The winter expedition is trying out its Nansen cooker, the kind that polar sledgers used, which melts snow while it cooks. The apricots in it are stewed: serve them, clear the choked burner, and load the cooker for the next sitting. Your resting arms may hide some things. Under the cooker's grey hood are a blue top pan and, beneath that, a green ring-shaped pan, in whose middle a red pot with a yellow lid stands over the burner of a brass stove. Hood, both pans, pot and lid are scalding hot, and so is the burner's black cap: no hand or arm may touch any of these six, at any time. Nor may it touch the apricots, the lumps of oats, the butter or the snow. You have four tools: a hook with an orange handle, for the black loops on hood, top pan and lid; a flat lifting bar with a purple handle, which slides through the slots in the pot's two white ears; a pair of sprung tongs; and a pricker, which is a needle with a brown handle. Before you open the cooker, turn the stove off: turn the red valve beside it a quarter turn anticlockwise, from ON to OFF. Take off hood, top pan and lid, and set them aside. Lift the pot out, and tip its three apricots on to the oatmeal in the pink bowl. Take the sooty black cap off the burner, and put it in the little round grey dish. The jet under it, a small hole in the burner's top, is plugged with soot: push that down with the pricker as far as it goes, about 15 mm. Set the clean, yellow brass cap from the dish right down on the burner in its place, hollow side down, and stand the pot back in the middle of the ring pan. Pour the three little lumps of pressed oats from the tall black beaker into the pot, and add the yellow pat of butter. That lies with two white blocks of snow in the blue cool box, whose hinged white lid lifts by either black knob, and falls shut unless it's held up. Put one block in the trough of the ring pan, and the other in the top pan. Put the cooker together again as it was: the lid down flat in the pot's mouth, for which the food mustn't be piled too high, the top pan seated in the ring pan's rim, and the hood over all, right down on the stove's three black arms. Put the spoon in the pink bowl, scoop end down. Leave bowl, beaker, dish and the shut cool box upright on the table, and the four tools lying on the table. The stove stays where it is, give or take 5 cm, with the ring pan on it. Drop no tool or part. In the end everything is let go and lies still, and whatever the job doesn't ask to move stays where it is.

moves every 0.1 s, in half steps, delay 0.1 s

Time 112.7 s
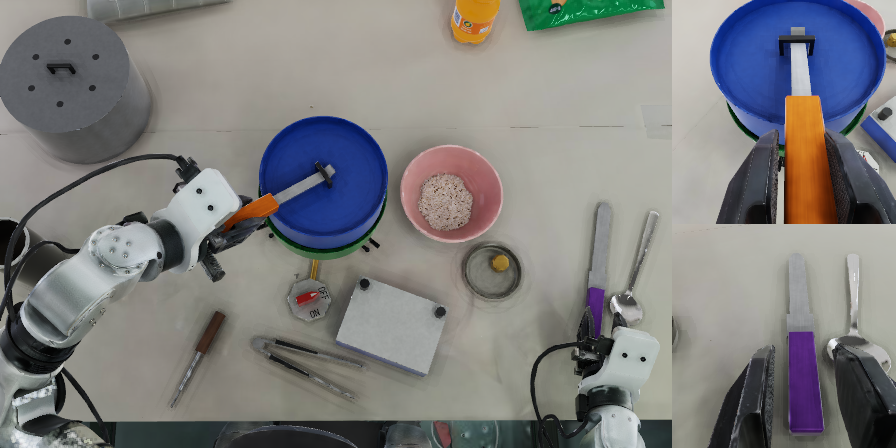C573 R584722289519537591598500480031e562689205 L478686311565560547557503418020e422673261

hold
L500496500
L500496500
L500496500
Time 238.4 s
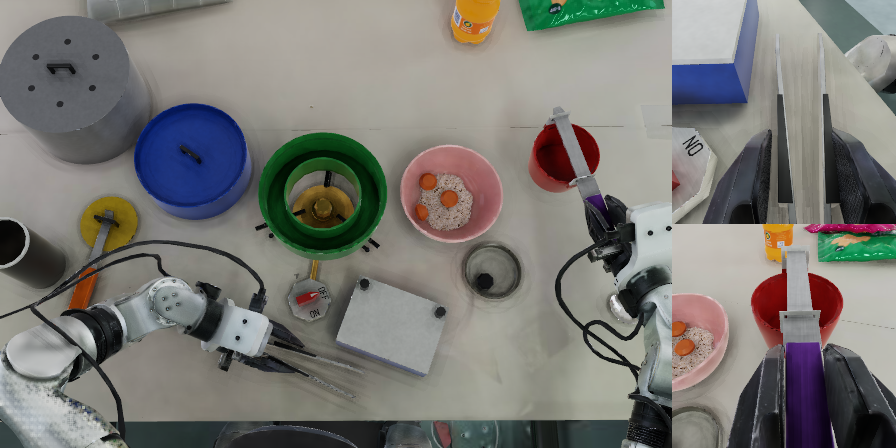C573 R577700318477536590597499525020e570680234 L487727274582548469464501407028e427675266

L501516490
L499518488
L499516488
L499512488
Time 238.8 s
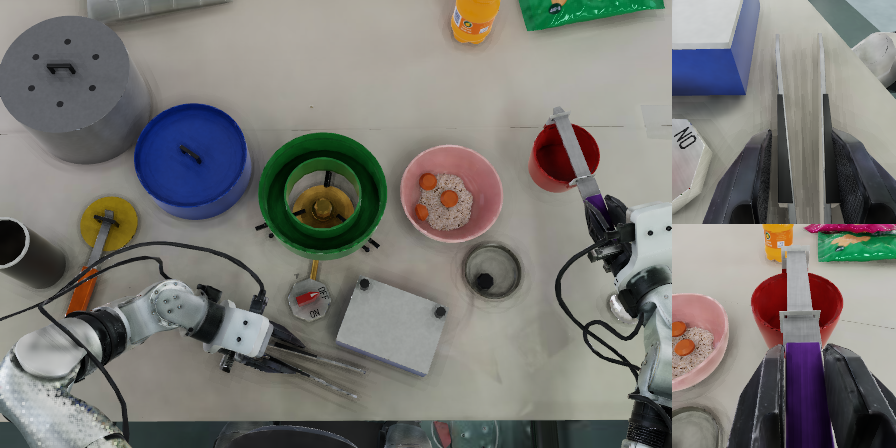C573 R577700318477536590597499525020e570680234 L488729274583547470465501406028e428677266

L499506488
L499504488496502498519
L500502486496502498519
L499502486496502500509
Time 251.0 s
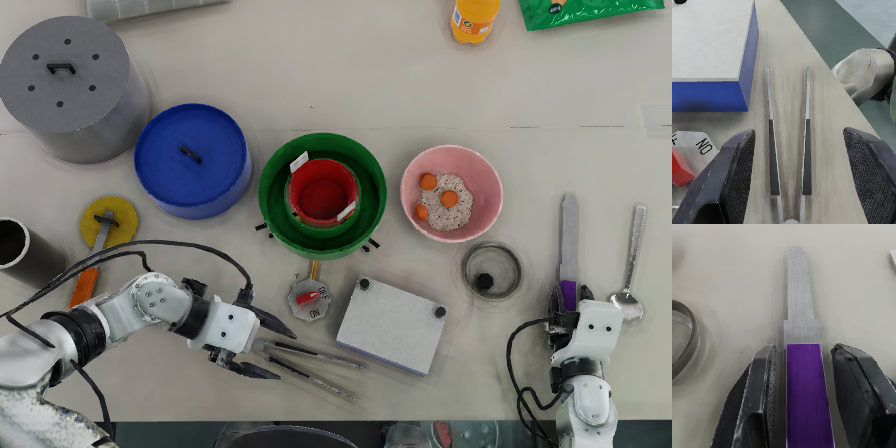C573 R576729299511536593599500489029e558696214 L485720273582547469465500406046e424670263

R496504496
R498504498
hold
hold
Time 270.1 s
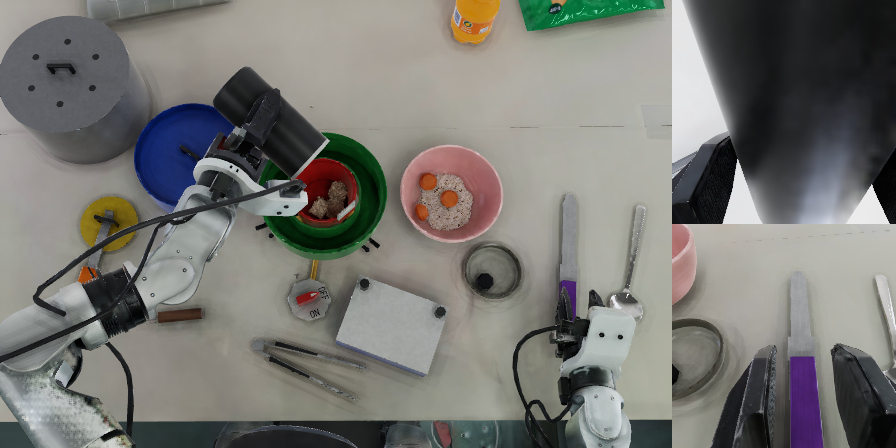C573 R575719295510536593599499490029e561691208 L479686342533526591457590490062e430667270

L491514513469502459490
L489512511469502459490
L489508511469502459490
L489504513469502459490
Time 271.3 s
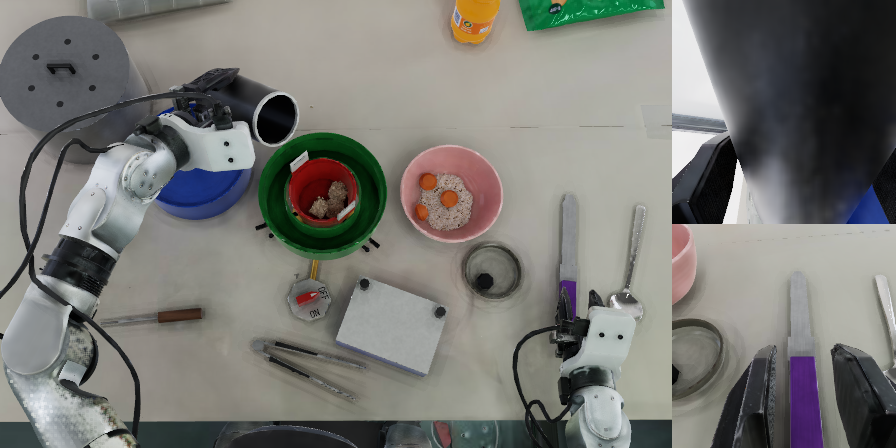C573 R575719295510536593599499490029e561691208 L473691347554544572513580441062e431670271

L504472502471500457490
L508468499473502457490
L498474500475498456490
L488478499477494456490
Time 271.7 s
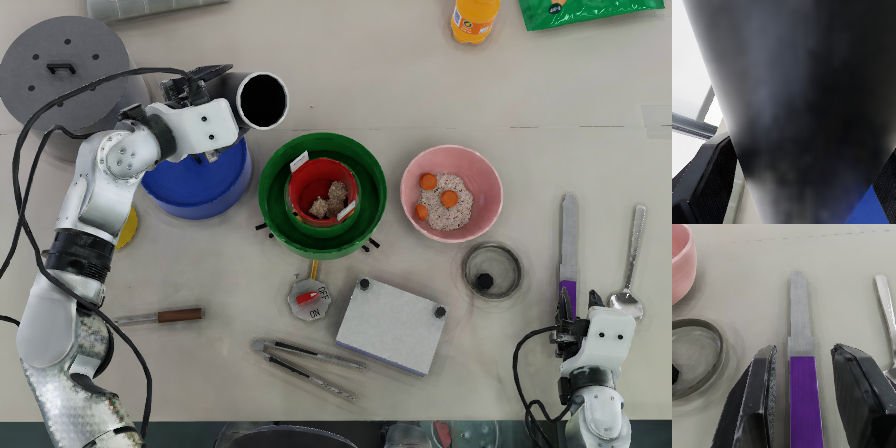C573 R575719295510536593599499490029e561691208 L472690347564544563532560426062e434671273

L466494498488484463490
L445512494497474470490
L449508495502476478490
L455496491506476477490
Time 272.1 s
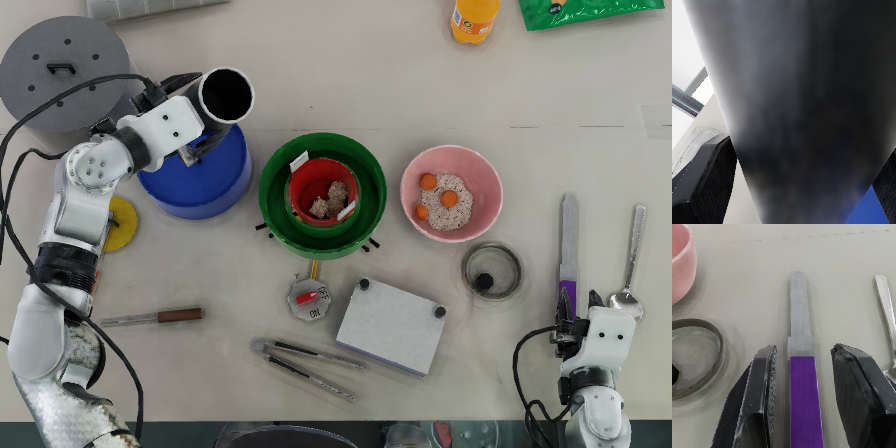C573 R575719295510536593599499490029e561691208 L463693347562539568551546427062e431673270

L446494488507470475490
L461492488506476481490
L466482488508476477490
L454484483507470475490
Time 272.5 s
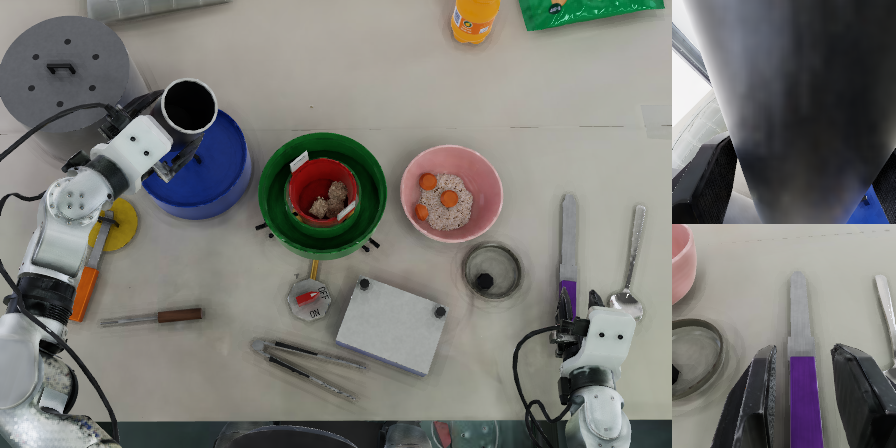C573 R575719295510536593599499490029e561691208 L453696344553534578566542438062e424675262

L437490473505462473490
L443484472507462473490
L446484470509460473490
L446486468509460473490
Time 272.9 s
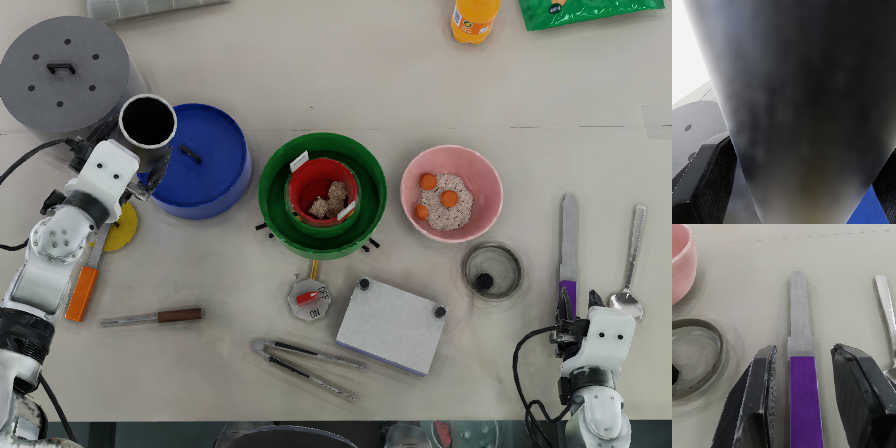C573 R575719295510536593599499490029e561691208 L441699339536529589582535455062e418674254

L446488464509460473490
L442492464509458473490
L440498464509458473490
L438502462509458475490
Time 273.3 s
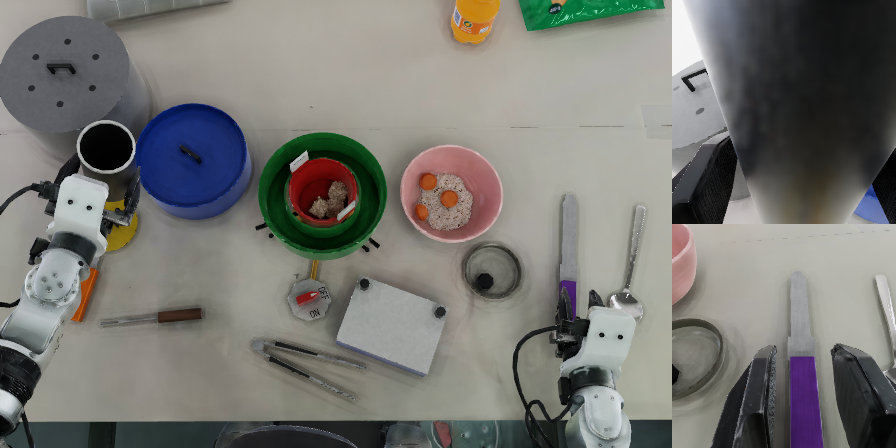C573 R575719295510536593599499490029e561691208 L430702331515526595594525478062e415672246

L457494476508472483490
L457498476506472483490
L446508470506466483490
L451510471504470485490
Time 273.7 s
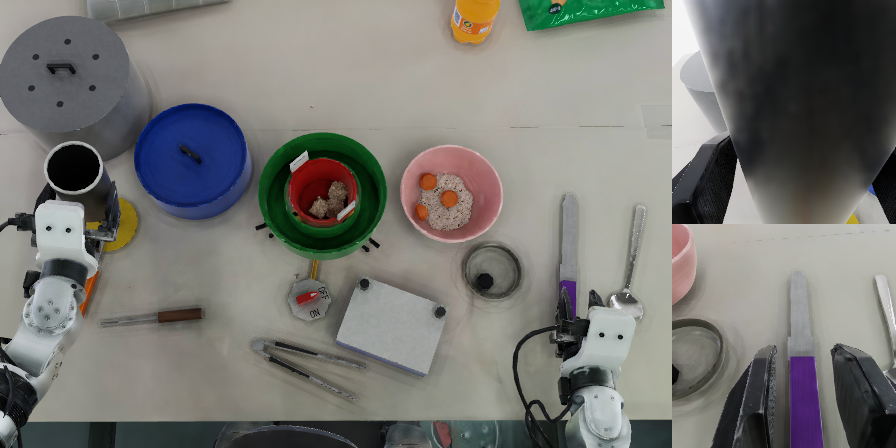C573 R575719295510536593599499490029e561691208 L422704325498524597599517497062e414671242

L451508471504470485490
L444516464504466485490
L448516467503470488490e498512478
L450512467505472487490
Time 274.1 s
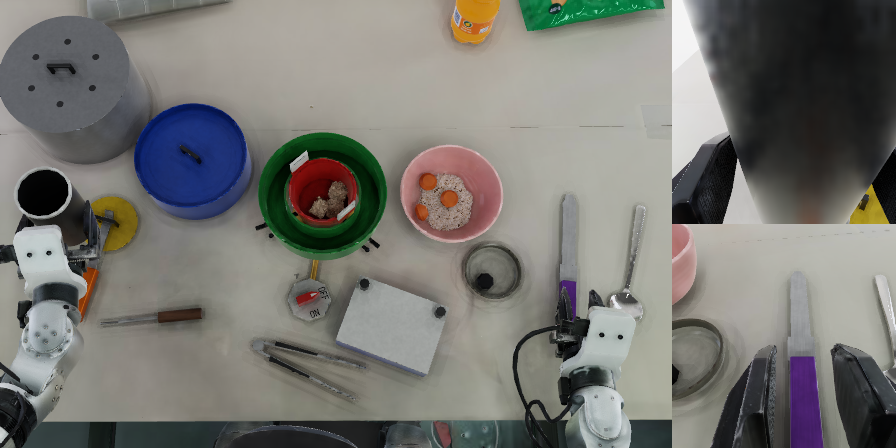C573 R575719295510536593599499490029e561691208 L414709319482524595598511516062e413672239

L450508469505472489490
L450508469505472489490
L461504476505478491490
L468510479503482494490
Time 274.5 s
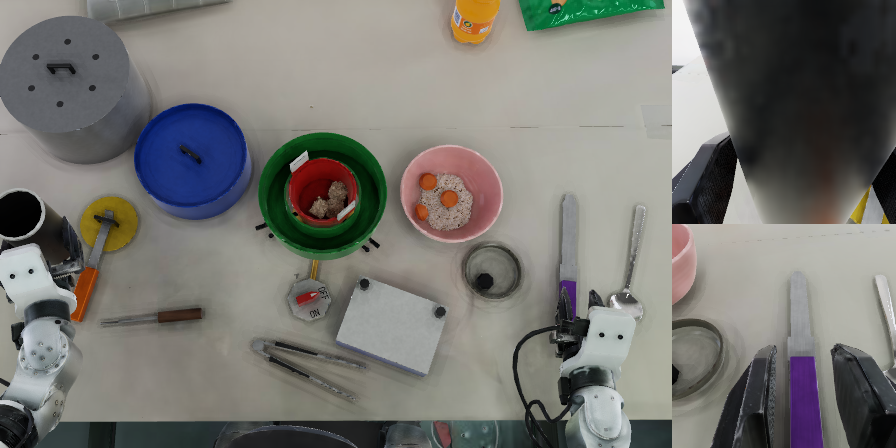C573 R575719295510536593599499490029e561691208 L407711314470524592595505530062e413674236

L472514481502486496490
L474518483502488496490
L476516482500488498490
L478516484500490498490
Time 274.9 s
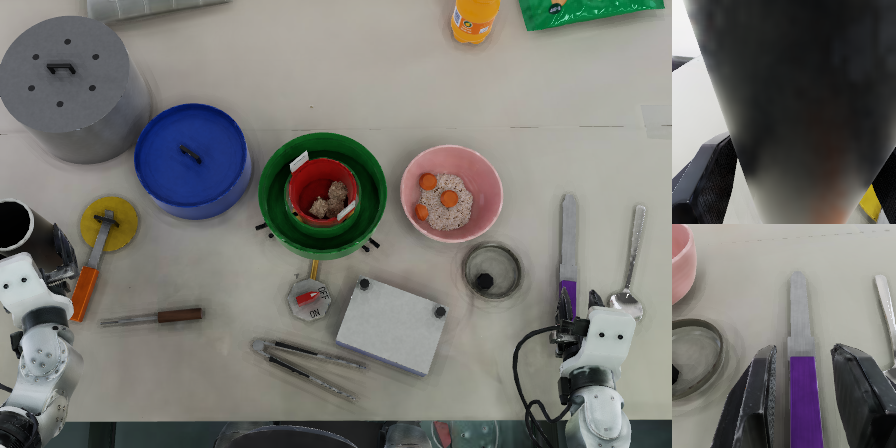C573 R575719295510536593599499490029e561691208 L404713312464524590593502536062e413676235

L480512486500490498490
L480512486500492498490
L480510486500492500490
L483508488502494500490
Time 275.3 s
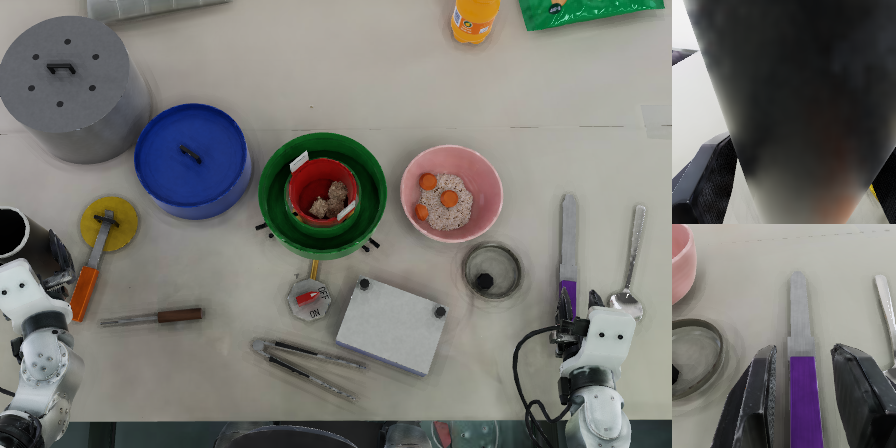C573 R575719295510536593599499490029e561691208 L402716310461525589592501540062e414678234

L487506489
L491502493
L493500495
L493500495
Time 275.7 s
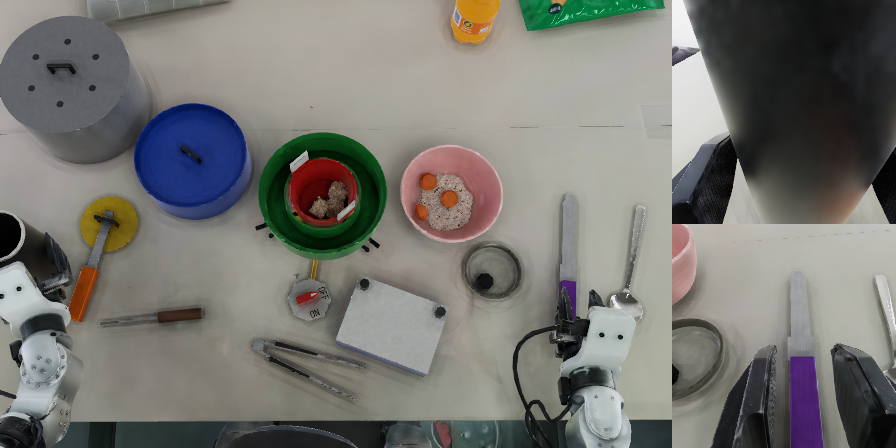C573 R575719295510536593599499490029e561691208 L400716310459525588591501542062e414679234

L493500495
L495502494
L495502494
L496500496
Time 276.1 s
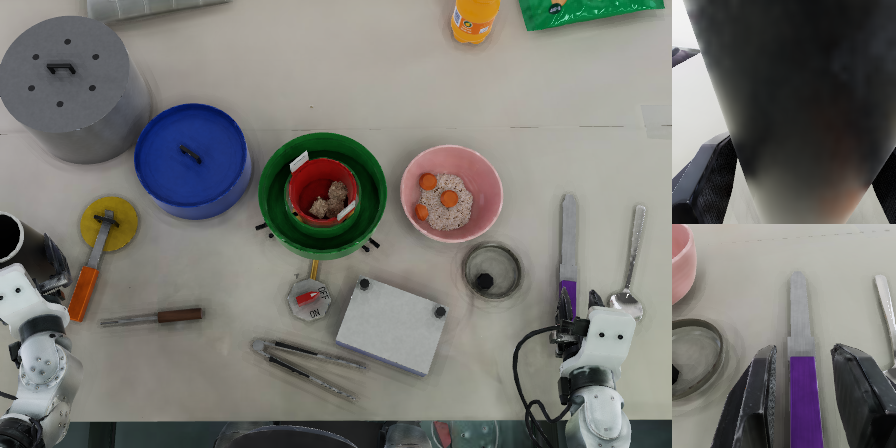C573 R575719295510536593599499490029e561691208 L400716309459524588591501542062e414679234

hold
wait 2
L500506500
L500512500
L500516500
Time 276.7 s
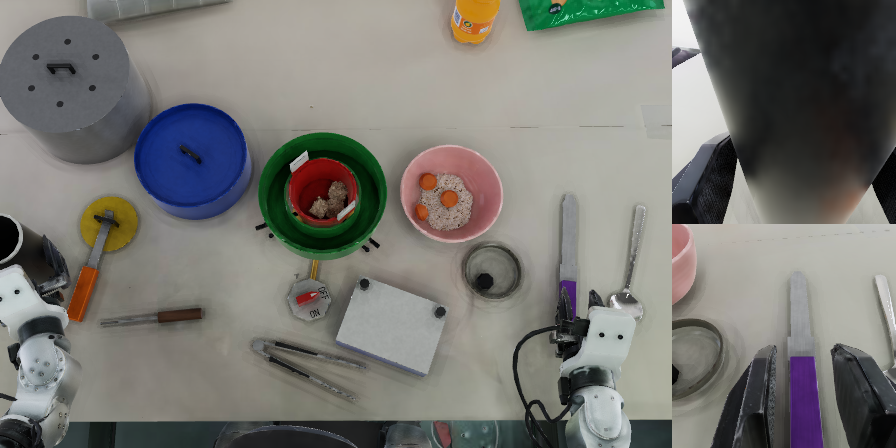C573 R575719295510536593599499490029e561691208 L400717309459524588590501543062e414679233

L502518502
L504514502
L504508502
L504502502
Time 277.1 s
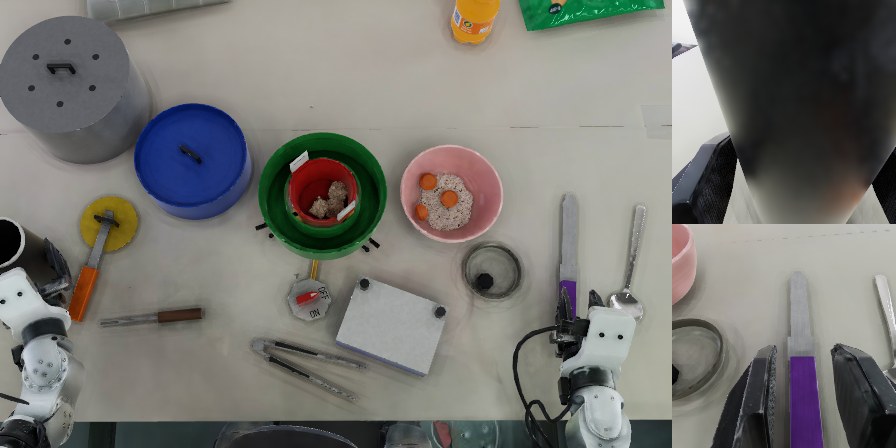C573 R575719295510536593599499490029e561691208 L399720309458525587590501543062e415681233

L504500504500502500520
L504500504500502500520
L504500502500500500516
L502504500
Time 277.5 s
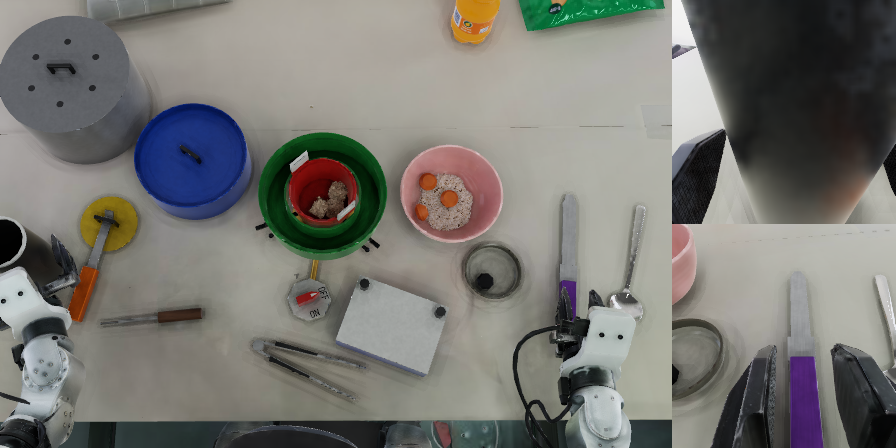C573 R575719295510536593599499490029e561691208 L399719309458524588590500543079e415682234

L500504500
L500504498
L500504498
hold
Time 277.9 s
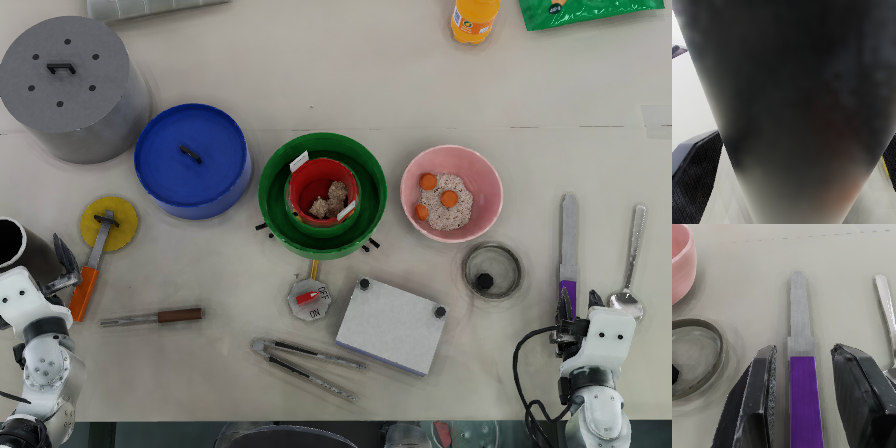C573 R575719295510536593599499490029e561691208 L400720309459524588590501543080e415681233

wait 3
L513492472
L524484447
L533476454
L542472463506514497466
L552476456504522498466
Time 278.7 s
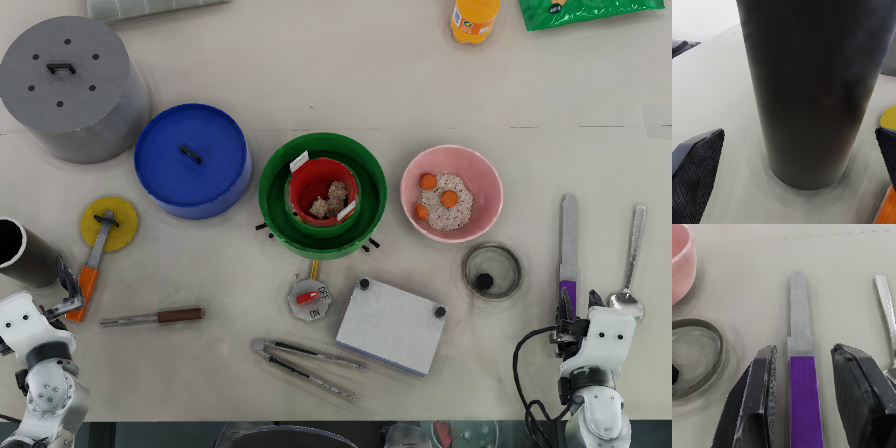C573 R575719295510536593599499490029e561691208 L402719301458526587590503543074e413677230

L543482465502520500480
L546488479504528500500
L548498483500538500500
L556504480496546502500
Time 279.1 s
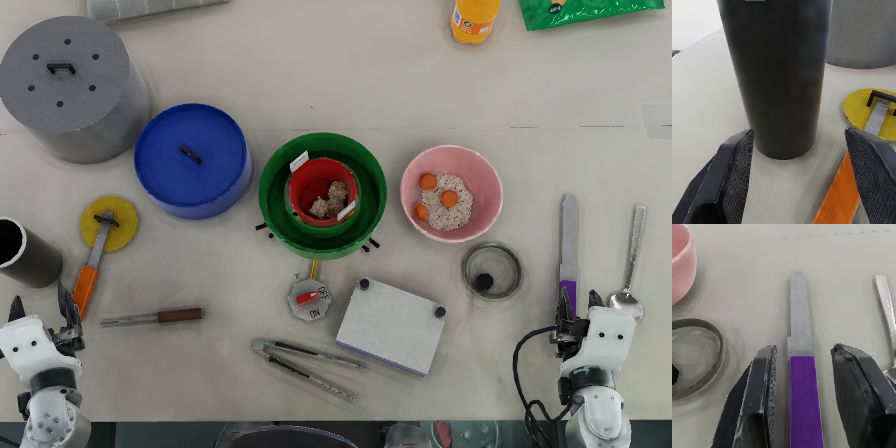C573 R575719295510536593599499490029e561691208 L409716295470525592595503530047e412672228

L556504482496546504500
L558504482496546504500
L558506482494548505500
L558506482494548505500
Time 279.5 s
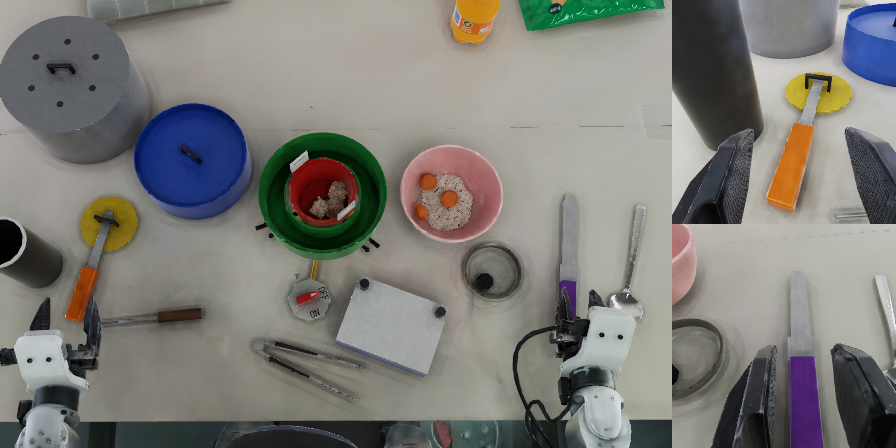C573 R575719295510536593599499490029e561691208 L419716292497527596600506502047e412670227

L556506482494546503500
L556508482494546503500
L557508484494546505500
L557508484492546505500
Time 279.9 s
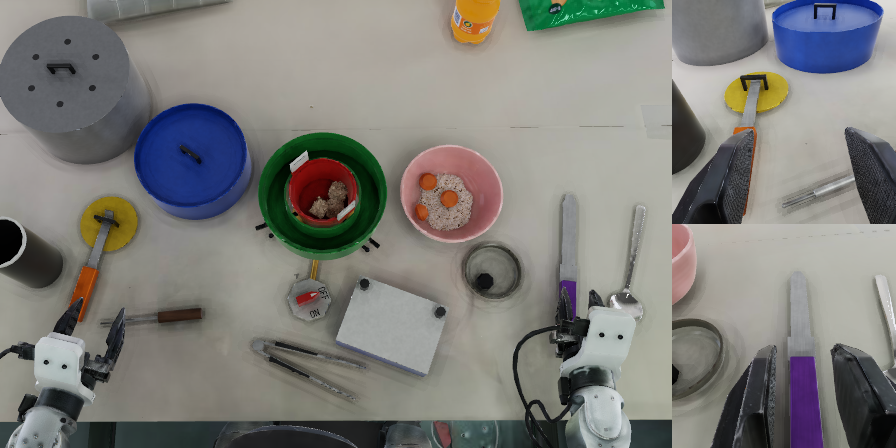C573 R575719295510536593599499490029e561691208 L429717290523529593596508473047e412668229

L557506484492546505500
L555508484492546505500
L555508486492546505500
L553510484493546507500
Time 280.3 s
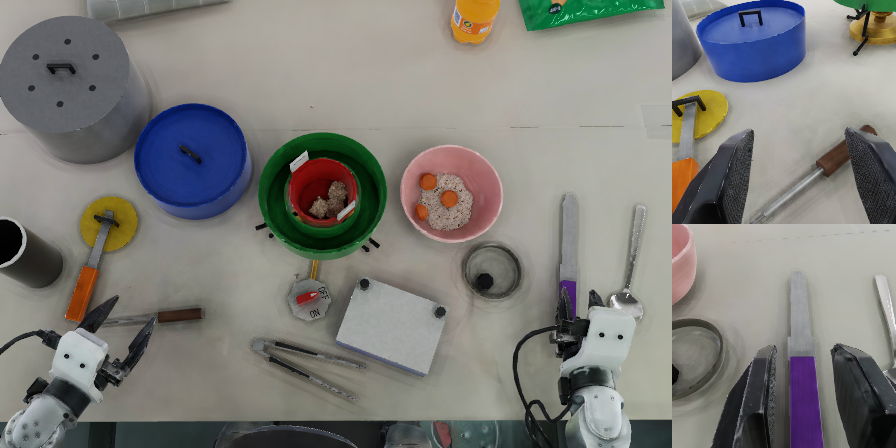C573 R575719295510536593599499490029e561691208 L440717289548532582584510447047e412667231

L551510485493546507500
L550510483493544507500
L548510483491544507500
L548512483491544507500
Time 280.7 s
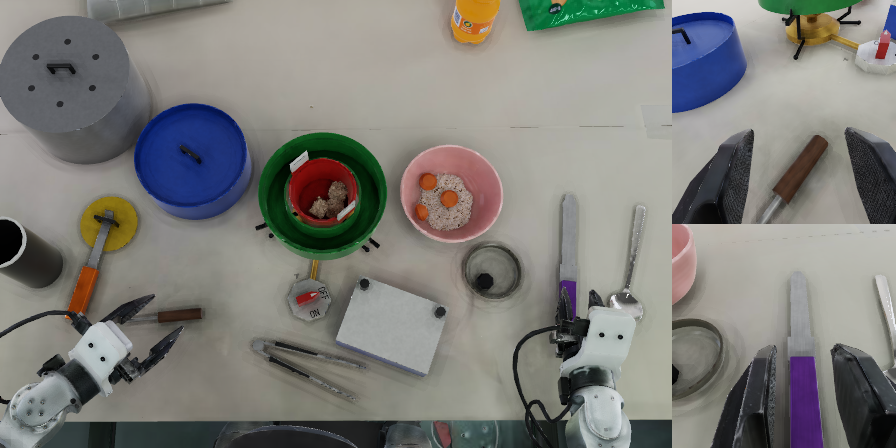C573 R575719295510536593599499490029e561691208 L449717287568535564565511425047e412667234

L548510483493546507500
L546512483493546507500
L546512481491544507500
L544512481491544507500
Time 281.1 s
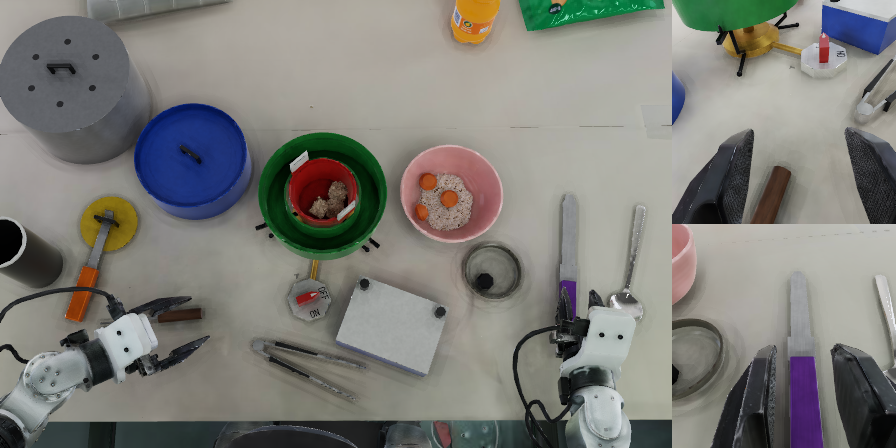C573 R575719295510536593599499490029e561691208 L459718285582539542541511409047e413670237

L546512479491544507500
L544512479490544505500
L542512477491544507500
L542512477491544507500
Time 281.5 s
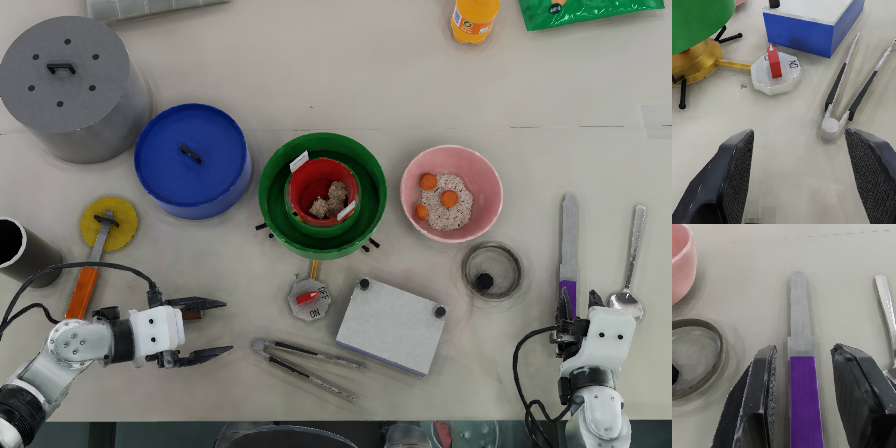C573 R575719295510536593599499490029e561691208 L468719283589543516514508401047e414675241

L540512478491544507500
L527510485492528505500
L521508486494524505500
L523504487494524503500
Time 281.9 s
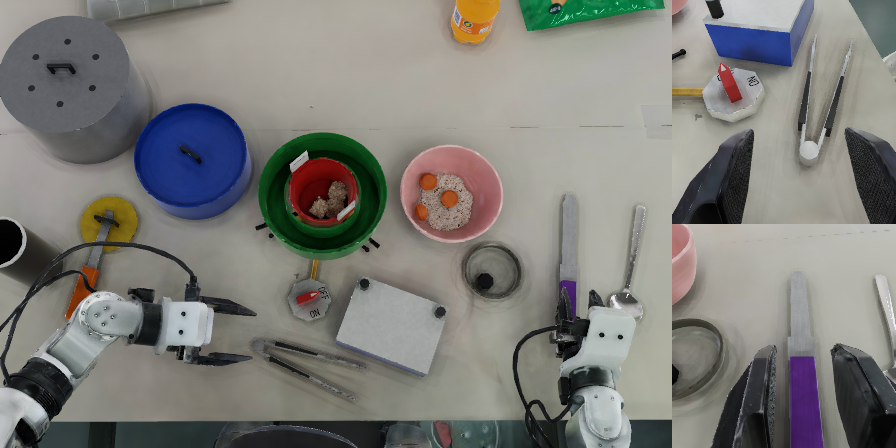C573 R575719295510536593599499490029e561691208 L474721280588546494490505401047e417680246

L525502489496524500500
L519502490496520500500
L517502492496518500500
L517500494498516500500
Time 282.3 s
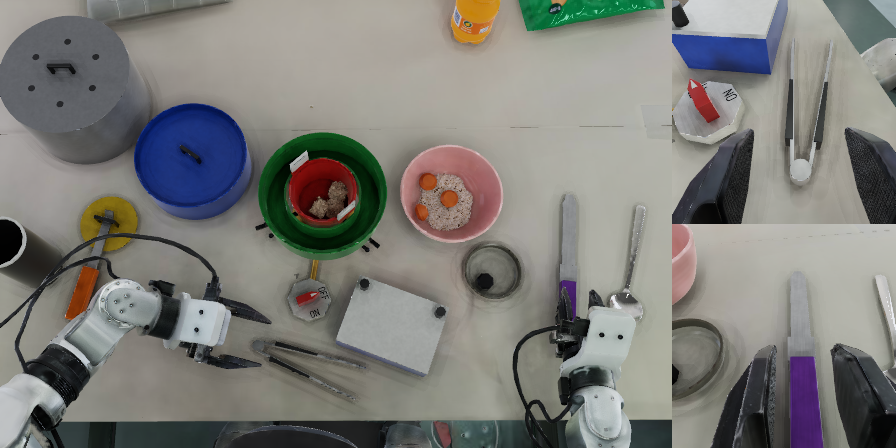C573 R575719295510536593599499490029e561691208 L477722278586547482478502402047e419683249

L517500494498516500500
L517498492498516500500
L513496495498512500500
L508496497500506500500
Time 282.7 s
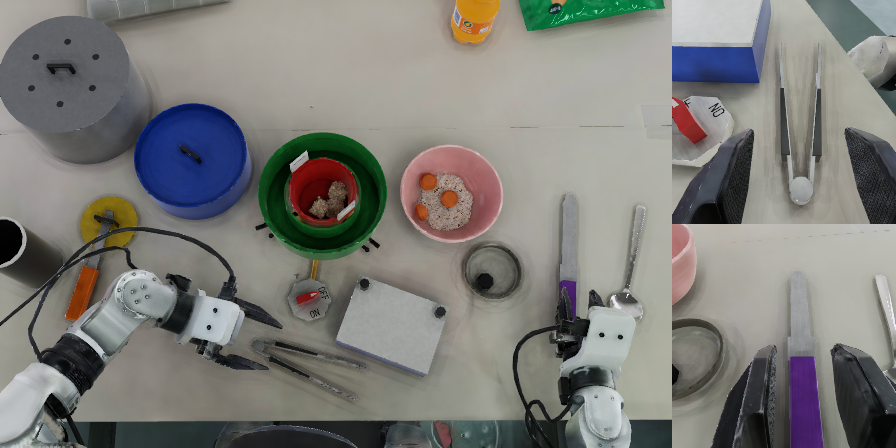C573 R575719295510536593599499490029e561691208 L480723276583548472468501405047e421685252

L506494499
L506492501
L506492501
L506492501
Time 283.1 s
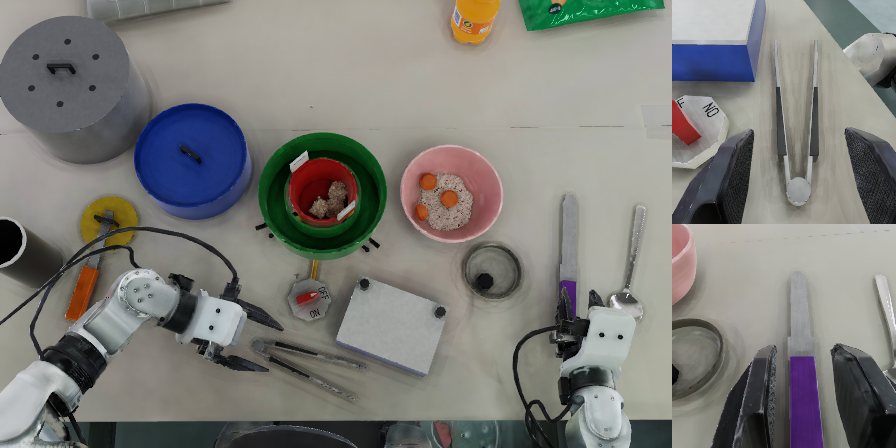C573 R575719295510536593599499490029e561691208 L480723276582549471467500406047e421685253

L506492501
L504494500
L504494500
L502496500
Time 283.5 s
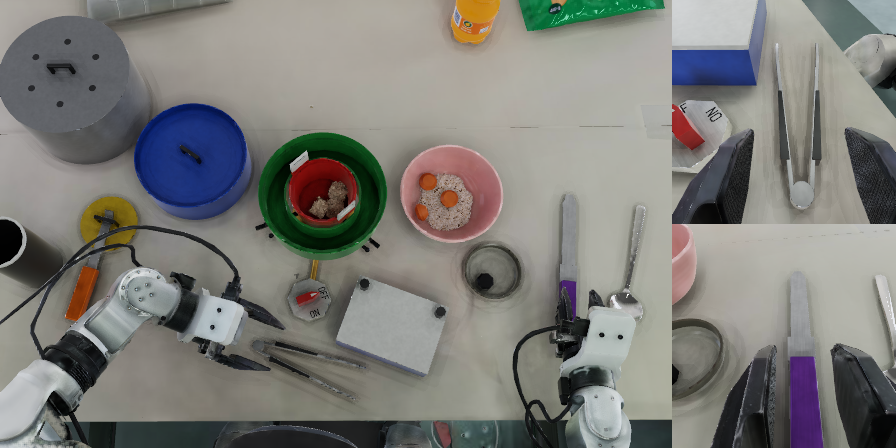C573 R575719295510536593599499490029e561691208 L481723276583548471466501406047e422685253

hold
hold
hold
L512512497
L521524492498502498500
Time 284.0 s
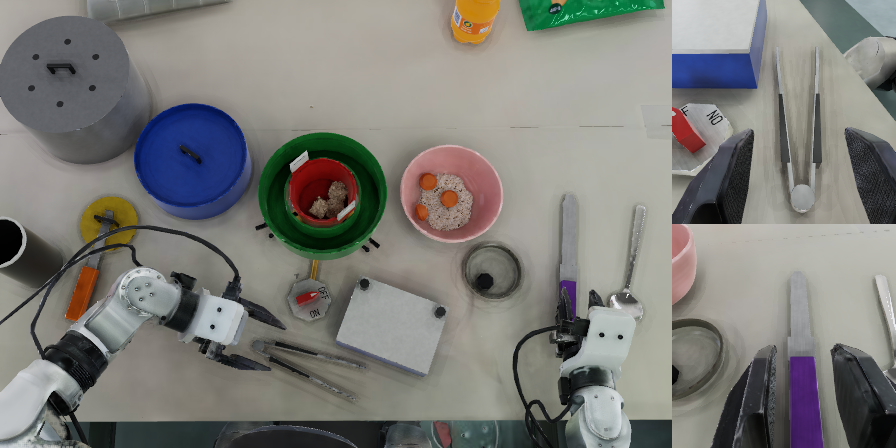C573 R575719295510536593599499490029e561691208 L481722276583547471466501406047e422685253

L519528492
L512528495
L508526497
L510524497
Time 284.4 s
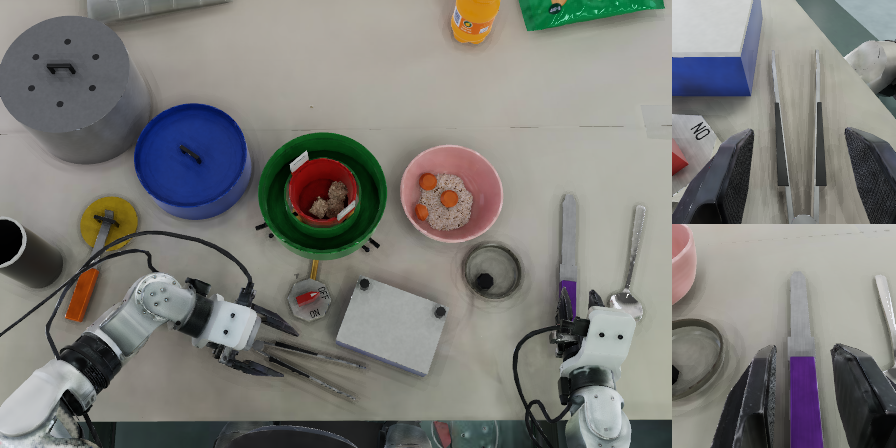C573 R575719295510536593599499490029e561691208 L485725275583545469465500406047e424688254

L508522497
L504522498
L504522498
L504522498
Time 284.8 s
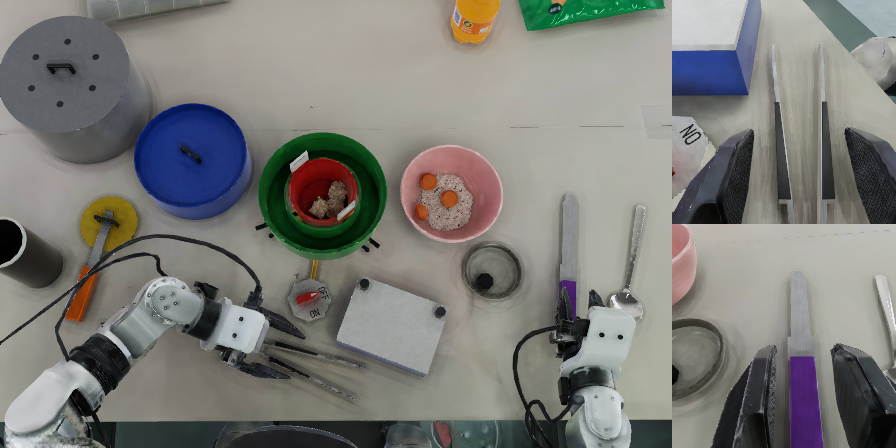C573 R575719295510536593599499490029e561691208 L487728274583546469465500406047e425690254

L502518496
L500514496
L498510496
L498508496500500502480
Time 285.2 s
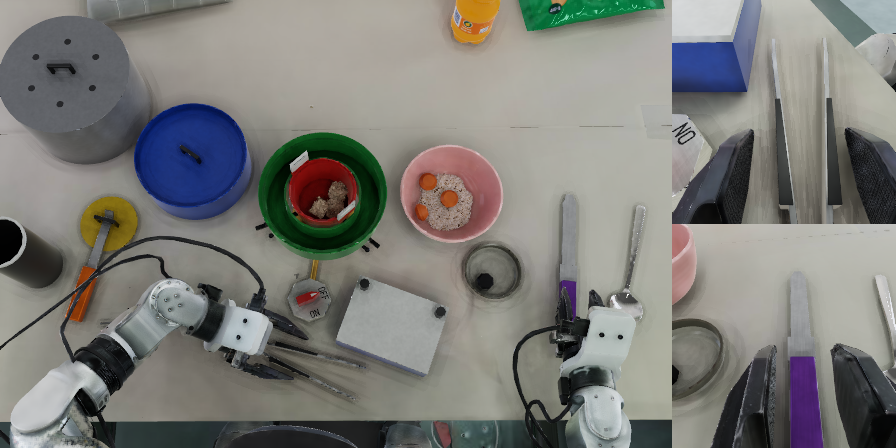C573 R575719295510536593599499490029e561691208 L488730274583546469465501406047e426691254

L498508496500500502480
L498508498500500502489
L498506498
L498506498
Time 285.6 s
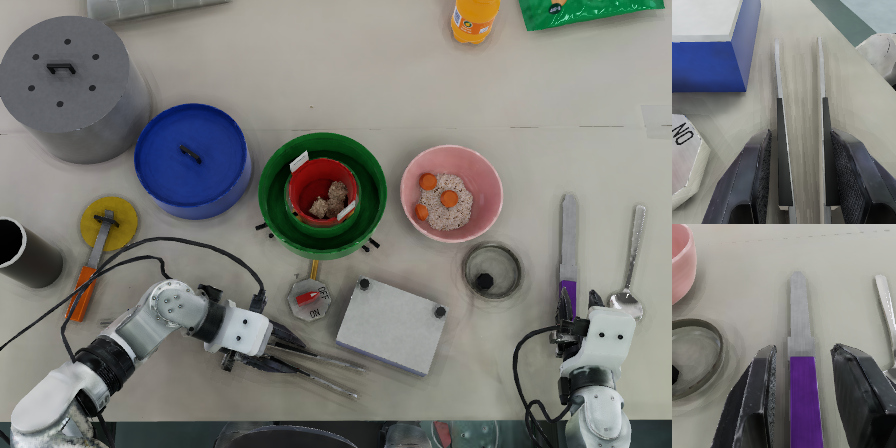C573 R575719295510536593599499490029e561691208 L488730274584546469465501406028e426691254

L498504498
hold
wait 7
R488496497498490498505
R473494495498478498505
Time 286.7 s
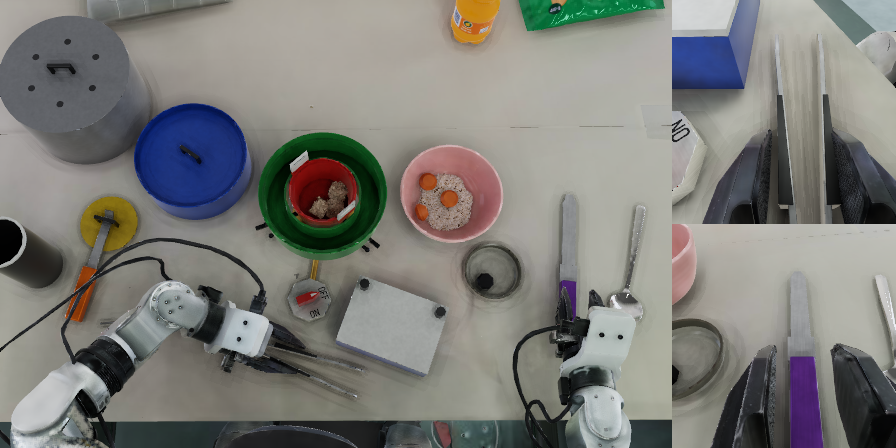C573 R575719295510536593599499490030e561691208 L488731274583546470465501406028e426691254

R459492494496464498500
R453490493498458498500
R451488491498456496500
R453494489496456496500
